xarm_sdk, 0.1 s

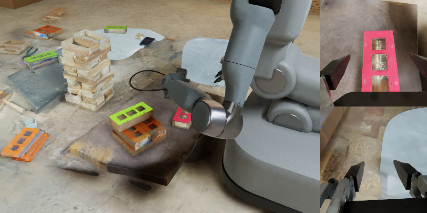R 294 -480 61, 67 4 -74, 22 -97 14, 54. L 307 -63 141, 12 -70 -71, -99 -17 0, 101. Camera -144 1025 927, 39 -72 -57, -88 -47 0
right.set_servo_cartesian([294.0, -480.3, 61.1, 169.3, -40.8, 19.9])
right.set_gripper_position(451)
left.set_servo_cartesian([307.2, -63.5, 141.2, -179.7, -45.0, -80.7])
left.set_gripper_position(850)

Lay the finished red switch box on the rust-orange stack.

right.set_servo_cartesian([294.2, -480.4, 61.0, 169.4, -40.9, 19.8])
right.set_gripper_position(443)
left.set_servo_cartesian([305.4, -65.0, 138.1, -180.0, -45.0, -80.5])
